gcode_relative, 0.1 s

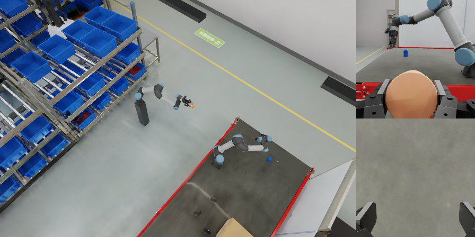R 657 -1121 151, 9 38 -92, 48 -83 -29, 85. L 399 28 300, 4 -100 -1, -100 -4 0, 44. Camera -1248 -1064 3416, 37 31 -88, 65 -76 1

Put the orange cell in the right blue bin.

T1 G91 G1 X-10.2 Y-39.1 Z-4.1 A-2.9 B1.0 C-1.7 S84.6
T2 G91 G1 X0.0 Y0.0 Z0.0 A0.0 B0.0 C0.0 S3.8
